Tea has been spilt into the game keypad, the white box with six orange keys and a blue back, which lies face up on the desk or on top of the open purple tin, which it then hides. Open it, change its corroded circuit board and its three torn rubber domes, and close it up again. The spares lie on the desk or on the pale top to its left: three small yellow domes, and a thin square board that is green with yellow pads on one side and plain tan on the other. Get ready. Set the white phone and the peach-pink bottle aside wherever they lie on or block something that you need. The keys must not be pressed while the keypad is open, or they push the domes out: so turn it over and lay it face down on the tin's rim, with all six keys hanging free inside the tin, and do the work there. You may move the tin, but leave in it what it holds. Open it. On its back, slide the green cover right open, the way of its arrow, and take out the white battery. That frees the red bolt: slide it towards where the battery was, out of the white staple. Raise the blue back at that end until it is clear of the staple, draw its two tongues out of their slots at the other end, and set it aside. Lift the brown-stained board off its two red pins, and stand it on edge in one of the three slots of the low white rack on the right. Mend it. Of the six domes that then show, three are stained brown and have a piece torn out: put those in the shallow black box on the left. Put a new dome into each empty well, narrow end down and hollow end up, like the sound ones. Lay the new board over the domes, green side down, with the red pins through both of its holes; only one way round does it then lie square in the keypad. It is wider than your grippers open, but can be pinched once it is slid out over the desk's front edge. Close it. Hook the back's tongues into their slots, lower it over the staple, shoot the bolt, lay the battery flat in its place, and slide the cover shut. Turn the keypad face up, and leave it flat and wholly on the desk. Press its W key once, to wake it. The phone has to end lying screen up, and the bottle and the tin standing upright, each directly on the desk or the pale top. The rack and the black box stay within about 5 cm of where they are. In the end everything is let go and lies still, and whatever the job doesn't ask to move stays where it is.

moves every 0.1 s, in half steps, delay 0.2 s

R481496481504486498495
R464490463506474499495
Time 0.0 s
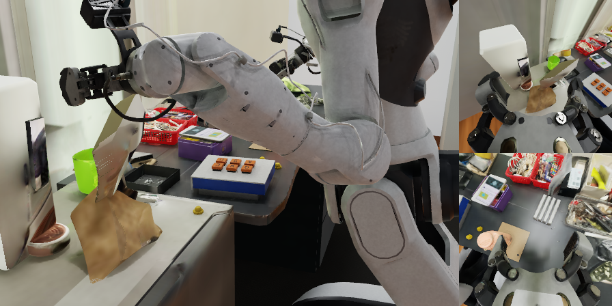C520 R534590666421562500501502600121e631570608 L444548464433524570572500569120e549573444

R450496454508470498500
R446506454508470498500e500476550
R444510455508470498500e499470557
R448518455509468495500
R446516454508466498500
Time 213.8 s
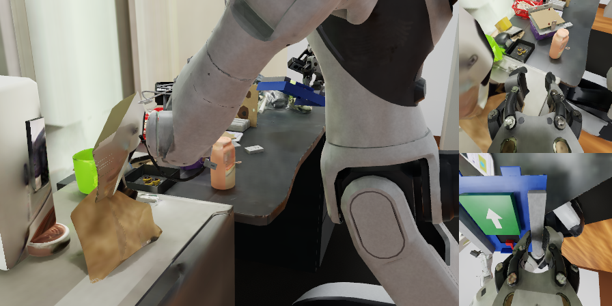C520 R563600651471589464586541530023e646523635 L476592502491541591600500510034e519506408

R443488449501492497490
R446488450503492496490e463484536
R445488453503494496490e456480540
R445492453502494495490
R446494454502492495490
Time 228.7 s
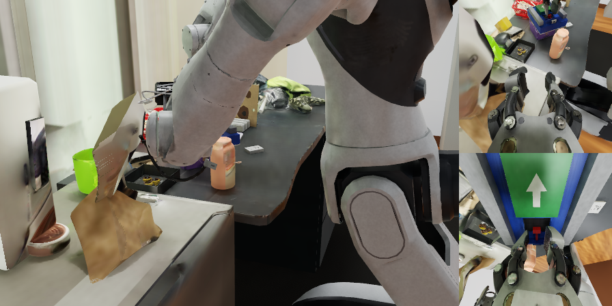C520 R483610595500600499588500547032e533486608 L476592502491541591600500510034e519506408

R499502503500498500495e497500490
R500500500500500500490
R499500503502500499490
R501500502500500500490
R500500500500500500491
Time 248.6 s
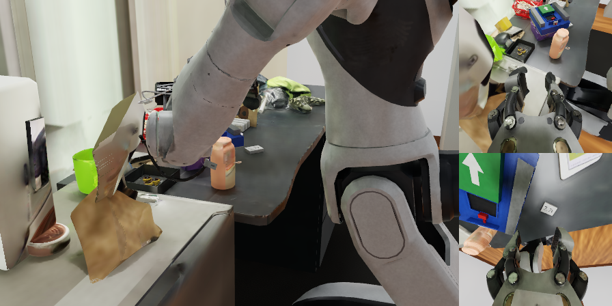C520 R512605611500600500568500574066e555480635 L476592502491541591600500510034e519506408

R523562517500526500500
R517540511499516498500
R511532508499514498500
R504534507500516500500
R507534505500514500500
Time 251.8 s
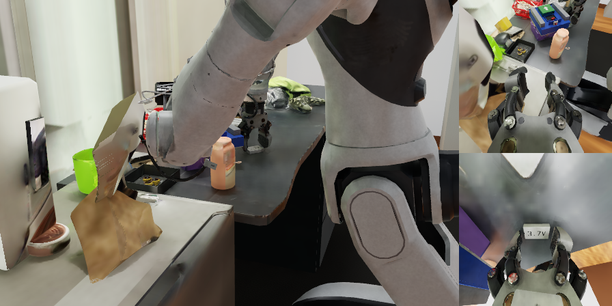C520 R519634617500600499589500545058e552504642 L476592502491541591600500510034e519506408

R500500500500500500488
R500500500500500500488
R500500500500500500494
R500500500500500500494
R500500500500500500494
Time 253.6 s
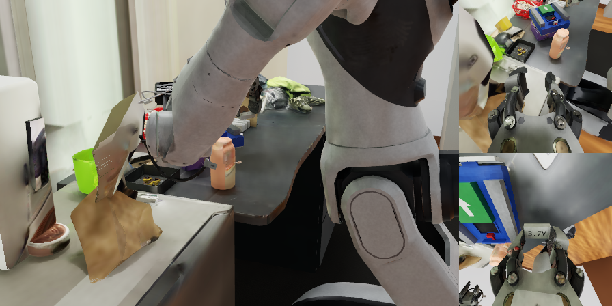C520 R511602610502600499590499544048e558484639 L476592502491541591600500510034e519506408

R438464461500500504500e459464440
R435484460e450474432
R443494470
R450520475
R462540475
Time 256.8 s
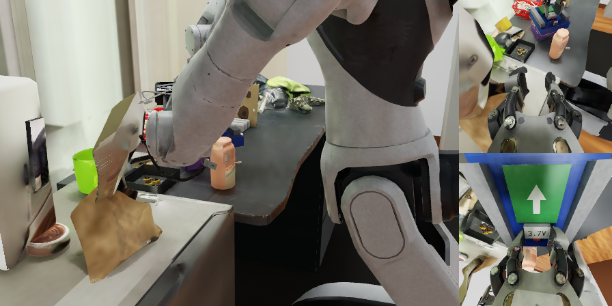C520 R485611594500600498590501544048e534487612 L476592502491541591600500510034e519506408

R499502503499500498533
R498502501499500498522
R499502503500500500505
hold
hold
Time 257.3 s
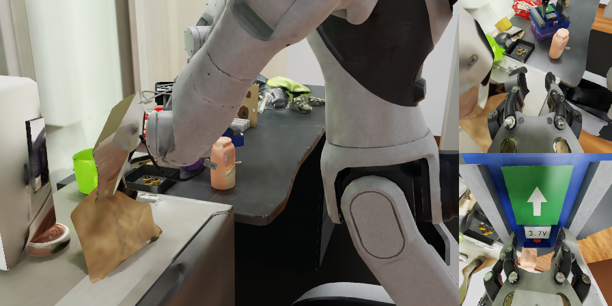C520 R485611594500600497590501544080e533488611 L476592502491541591600500510034e519506408

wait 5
R492500518
R481500537503500501500
R476498545
R481498536
R483500527
R487500523
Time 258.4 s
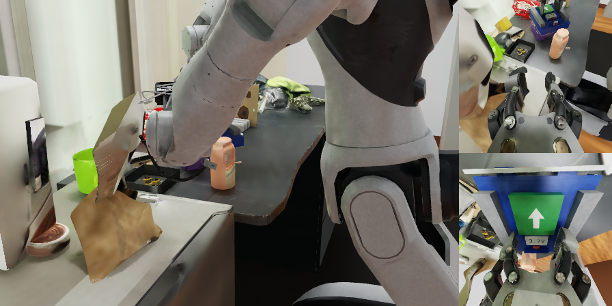C520 R482611600500600498590501544080e534489613 L476592502491541591600500510034e519506408

R490498519
R491496516
R491496512e497498490
R492498511e496498488
R491496512
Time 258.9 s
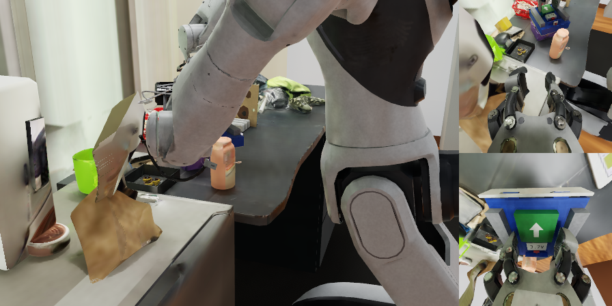C520 R480611606500600498590501544080e534491614 L476592502491541591600500510034e519506408

R490496510503500501500
R494500506
R498506501
R498504501500500500494
R497500499501500502494
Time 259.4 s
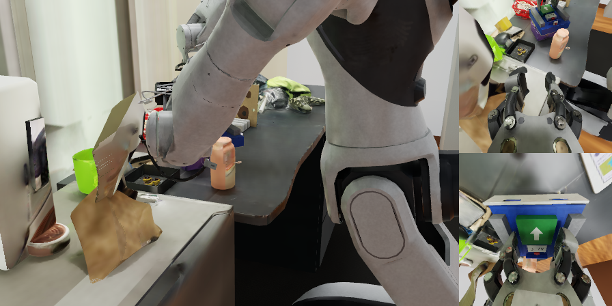C520 R478611608500600499590500544080e533491612 L476592502491541591600500510034e519506408

R497498499501500502488
R498498496498500501488
R498498496498500501488
R499498498500500500488
R498498501500500500494
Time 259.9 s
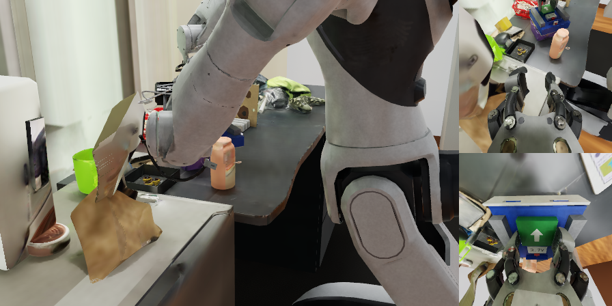C520 R478611608500600500590501544069e533491612 L476592502491541591600500510034e519506408

R500500500500500500494
R499500498500500500494
R500500500500500500504
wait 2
R501500497
R502500495
R506500485
R510500476
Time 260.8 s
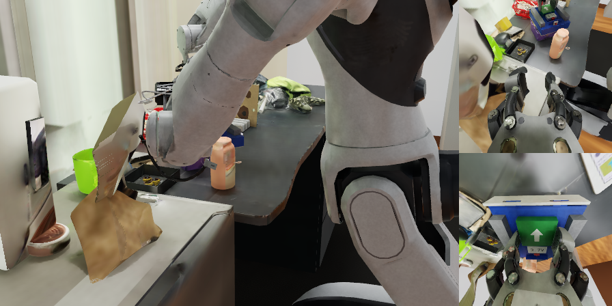C520 R478611608500600500590501544069e533491612 L476592502491541591600500510034e519506408

R511502474
R512500475
R512500475
R514500475
R514500475
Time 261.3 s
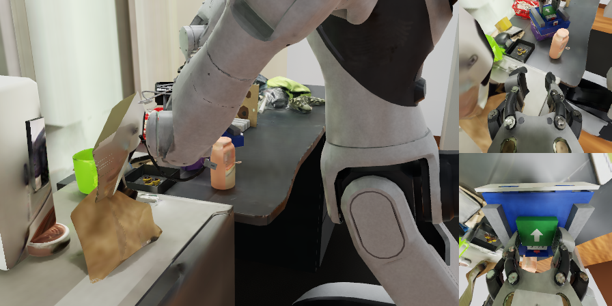C520 R481611602500600500590501544069e533489611 L476592502491541591600500510034e519506408

R512500475
R512500475
R512500475
R512500475
R509500479
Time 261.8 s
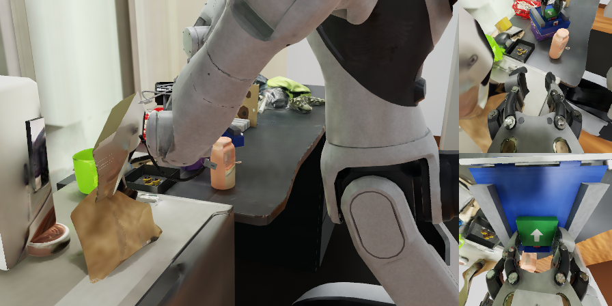C520 R484611597500600500590501544069e533487609 L476592502491541591600500510034e519506408

R508500482
R506502485
R506502485
R506500485
R508500485
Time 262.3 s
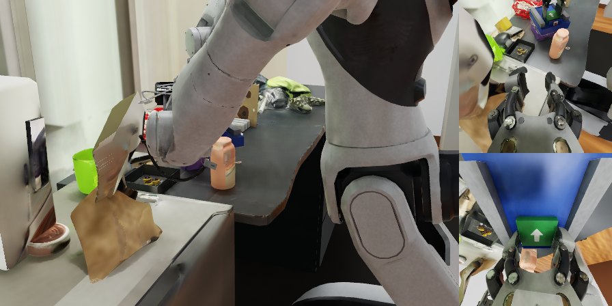C520 R485611593500600500590500544069e533487608 L476592502491541591600500510034e519506408

R506502490
R503502494
R503500496
R503500496500498500514
R503502496500498500510
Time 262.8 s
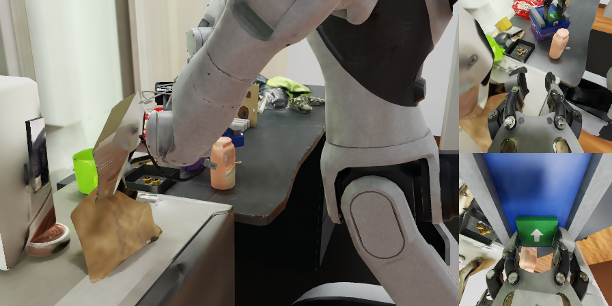C520 R486611591499600500590501544069e533486607 L476592502491541591600500510034e519506408

R501502497500500500506
hold
hold
hold
hold
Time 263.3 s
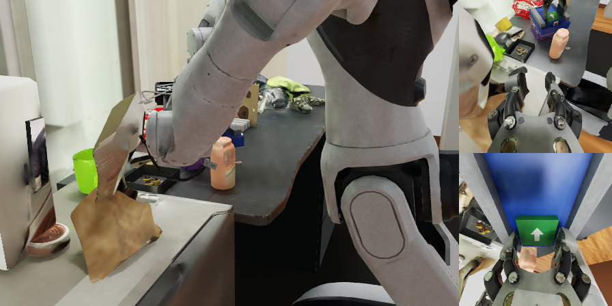C520 R486612591499600500590501544079e534485608 L476592502491541591600500510034e519506408

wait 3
R500484500
R500468500
R501456502492500515500
R502456504484500529500
R517460514483500532500
R521466518483500532500
R531476524482500530500e564484577
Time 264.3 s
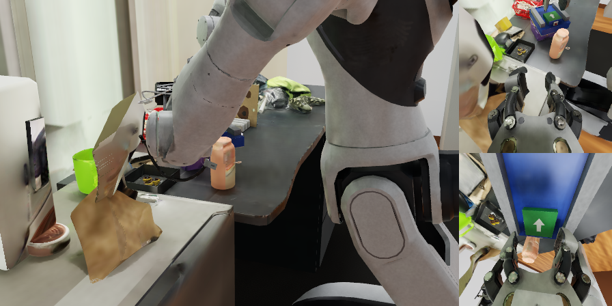C520 R486603591485599492588517544079e539479614 L476592502491541591600500510034e519506408

R535484527483502532500e566496580
R538494527482502530500
R539500526482500530500
R539506531482502530500
R541510530482502530500
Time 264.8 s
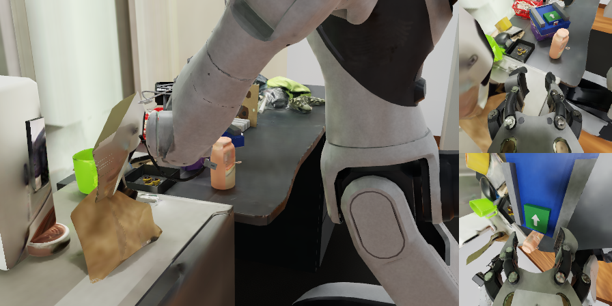C520 R492598596455586477577550540079e554476631 L476592502491541591600500510034e519506408

R539518531482502530500
R539522529482502530500
R539526531483502527500
R536530533483502527500e545580549
R531532531482502530500e556594549
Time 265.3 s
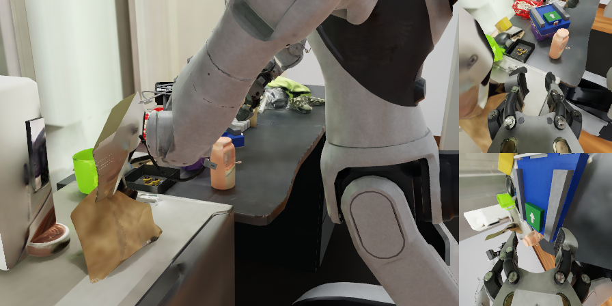C520 R501600603430560462553580528079e566490646 L476592502491541591600500510034e519506408

R528536530482504530500
R520538525482504530500
R518542520484502529500e548612517
R509542513486500528500e573620513
R500536513486504525500
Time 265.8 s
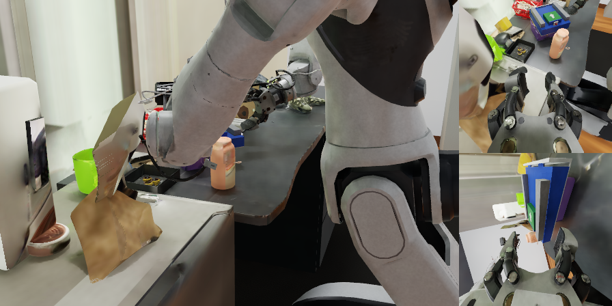C520 R506606608417533455529594515079e575510653 L476592502491541591600500510034e519506408

R498528508490504519500
R497522504491502514500
R494516501492502511500e549564485
R494514501494502510500
R496512500494502510500
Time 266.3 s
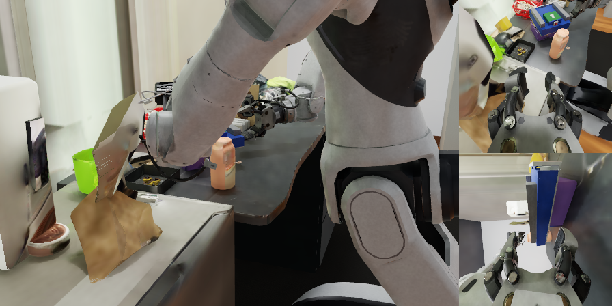C520 R505612609412511453510599505079e590534653 L476592502491541591600500510034e519506408

R495510498496502509500
R495512498496502509500
R496510497497500506500
R501506502
hold
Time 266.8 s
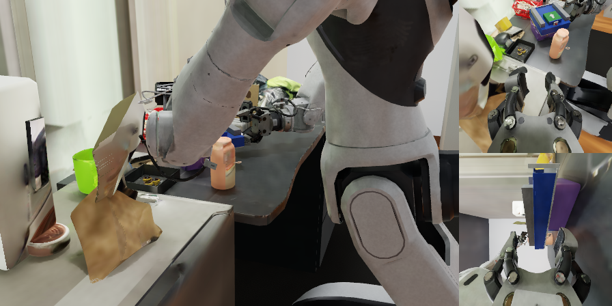C520 R503615608412501453500600501079e597546648 L476592502491541591600500510034e519506408

hold
hold
R488498502
R475498504
R470496498
R475498491e505520488
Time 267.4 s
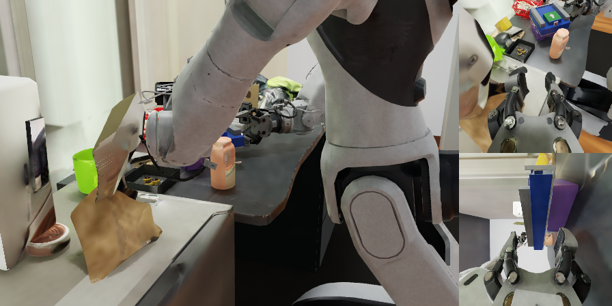C520 R502615609412501453501600500079e598548647 L476592502491541591600500510034e519506408

R478498489e511522487
R485500492
R487502493
R488500495
R488500495
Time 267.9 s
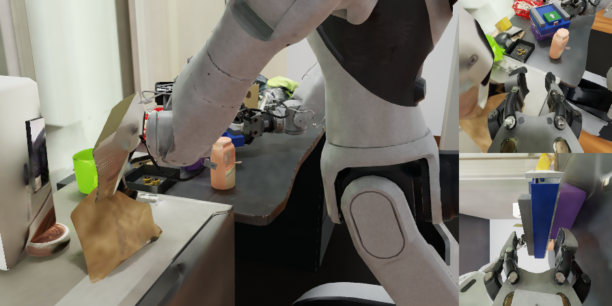C520 R496614607412500453500600500079e598551645 L476592502491541591600500510034e519506408

R488498495e508516489
R491500496e512516489
R495500498
R498502496500498500460
R499500498500498500460
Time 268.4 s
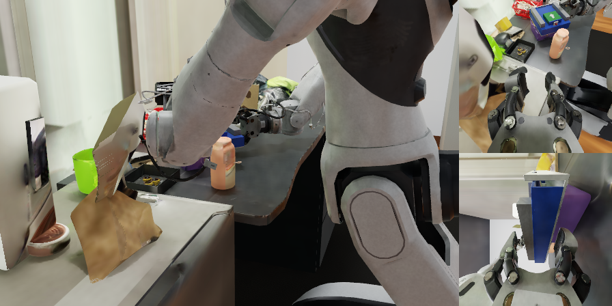C520 R494614606412500453500600500079e598553644 L476592502491541591600500510034e519506408

R498500501500500500460
R498500501500500500460
R498500501500500500460
R498500501500500500460
hold
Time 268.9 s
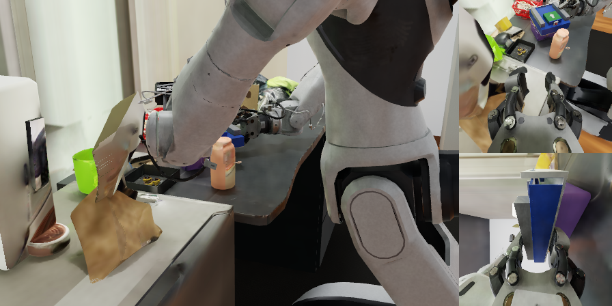C520 R494614606412500453500600500052e599553644 L476592502491541591600500510034e519506408

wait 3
R499496503
R497494506
R496458505
R496422500
R487400493e537464519
R480398488e533470514
R479400486
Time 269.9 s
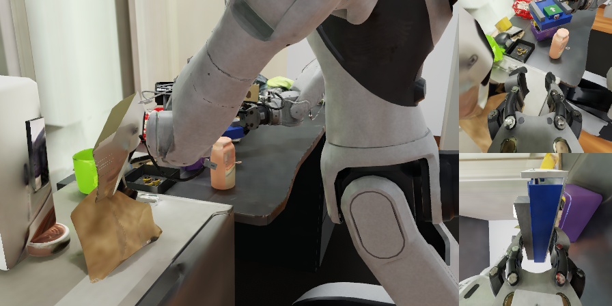C520 R493606607412503453503600501052e601548647 L476592502491541591600500510034e519506408

R481404485
R488436491538498525490
R495470496579498546490
R499490498585500547490
R498488496551500531490
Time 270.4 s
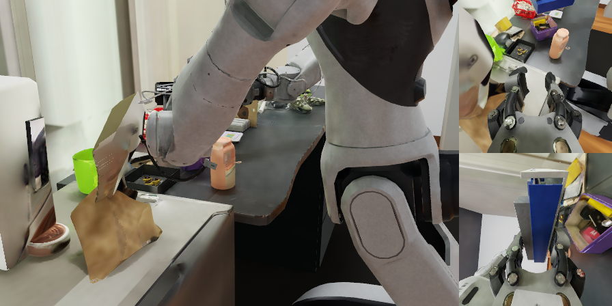C520 R489588604412503453487595530052e606541650 L476592502491541591600500510034e519506408

R500488496551498531490e511510494
R498492496578498544490e512512493
R499490498588500550490
R500488496588500550490
R500488496587498548490
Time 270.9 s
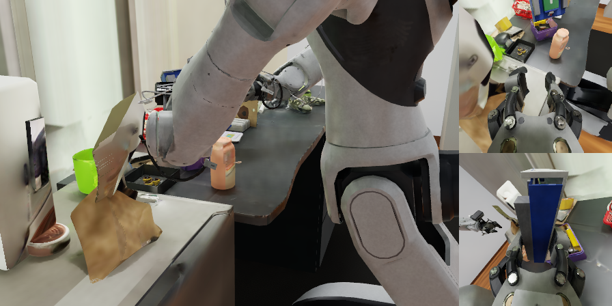C520 R489588604411503454459543581052e608542649 L476592502491541591600500510034e519506408

R500490496587498548490
R500490496588498550490
R501488493588496550490
R500490496587498548490e506508494
R499492498588498550490e506508494
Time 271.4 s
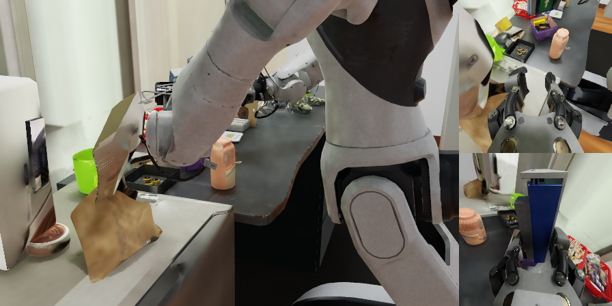C520 R489588603411502455458457580052e608542649 L476592502491541591600500510034e519506408

R500492496588500550490
R499494498590500549490
R500490496587498548490
R499488498547498529490
R499492498509500509490
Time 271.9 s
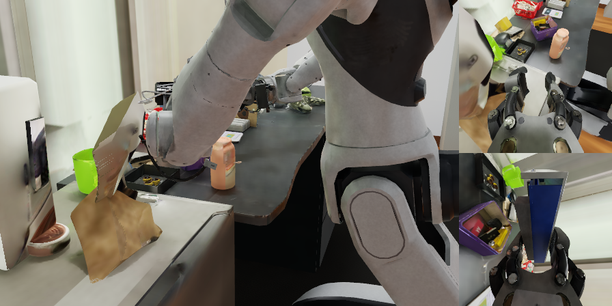C520 R490589603411502455492401513052e608543649 L476592502491541591600500510034e519506408

R499492498
R499492498
R499492498
R499492498
R499494498
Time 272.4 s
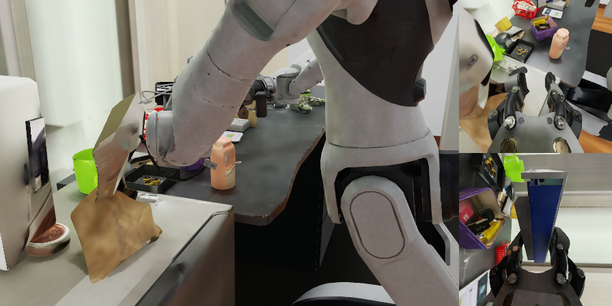C520 R489589603411501455499400500052e608543649 L476592502491541591600500510034e519506408

R499494498
R499496498
hold
hold
hold
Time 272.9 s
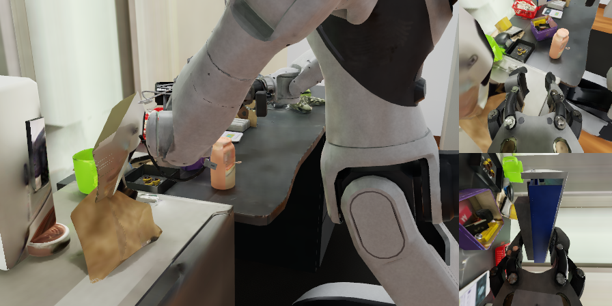C520 R489588603411500455500400500052e609540650 L476592502491541591600500510034e519506408

R524490510505492493490
R546482523512484484490
R557496535515484485490
R558512537512484489490
R562524535511486487490
R561530537511488487490
R560534536511488487490
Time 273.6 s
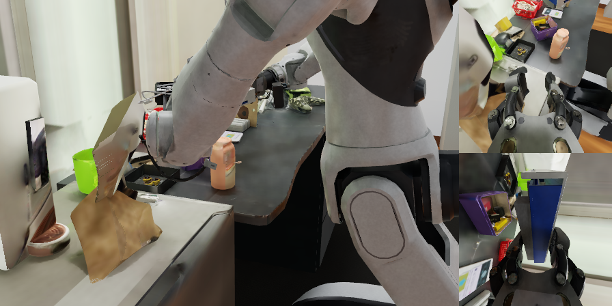C520 R502587608419513443491401490052e614531652 L476592502491541591600500510034e519506408

R559538534510488485490
R559540534510488485490
R558544532509488488490
R557544533509488488490
R556548531510488485490
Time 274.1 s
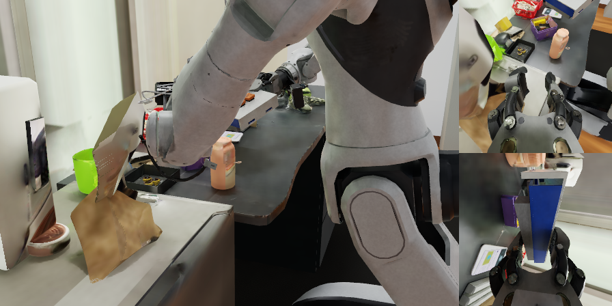C520 R518596617430528434482404478052e618523653 L476592502491541591600500510034e519506408

R551548531510488485490
R534532520506492490490
R522530515507494492490
R522536511507492492490
R518536513507492492490
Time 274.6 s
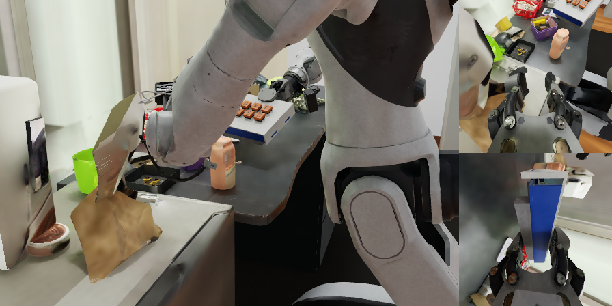C520 R528604622439539430477408469052e619523652 L476592502491541591600500510034e519506408

R515528510505494493490
R507524505
R502522504
R504520503
R504520503
